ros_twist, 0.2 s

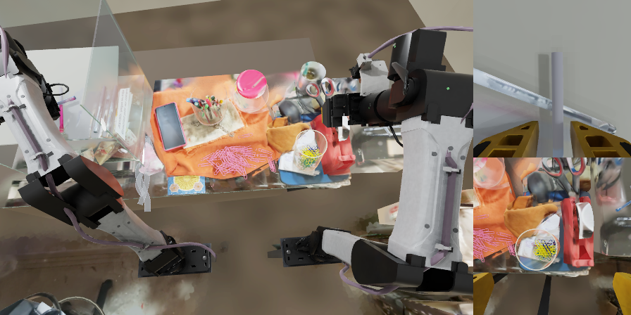R 280 -254 315, 46 1 -89, 2 -100 0, 94. L 376 498 266, 23 48 -85, 85 33 42, 23. Camera -9 23 798, 38 -2 -93, -7 -100 -1

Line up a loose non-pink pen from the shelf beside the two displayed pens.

right_twist: {linear: {x: 0.000, y: 0.000, z: 0.000}, angular: {x: 0.00, y: 0.00, z: 0.00}}
right_gripper: {position: 0.094}
left_twist: {linear: {x: 0.010, y: -0.002, z: 0.000}, angular: {x: -0.02, y: -0.05, z: -0.04}}
left_gripper: {position: 0.023}
